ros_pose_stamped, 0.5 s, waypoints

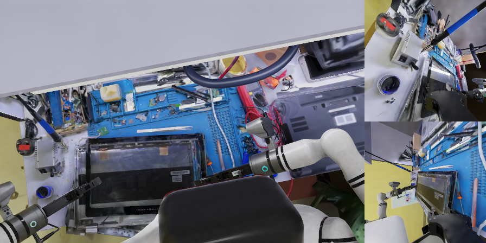R 105 -31 69, -10 86 -50, 6 -50 -87, 42. L 153 269 59, 33 -66 -68, 11 -69 72, 64. Camera 147 22 850, 15 -3 -99, -19 -98 0
right_pose: {position: {x: 0.1053, y: -0.0305, z: 0.0688}, orientation: {x: -0.865, y: -0.049, z: 0.028, w: 0.499}}
right_gripper: {position: 0.0424}
left_pose: {position: {x: 0.1526, y: 0.2686, z: 0.0591}, orientation: {x: 0.909, y: 0.116, z: 0.131, w: 0.378}}
left_gripper: {position: 0.0639}

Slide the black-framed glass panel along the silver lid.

right_pose: {position: {x: 0.1055, y: -0.0306, z: 0.0689}, orientation: {x: -0.865, y: -0.049, z: 0.027, w: 0.499}}
right_gripper: {position: 0.0431}
left_pose: {position: {x: 0.1452, y: 0.2611, z: 0.0735}, orientation: {x: 0.910, y: 0.120, z: 0.122, w: 0.377}}
left_gripper: {position: 0.0642}
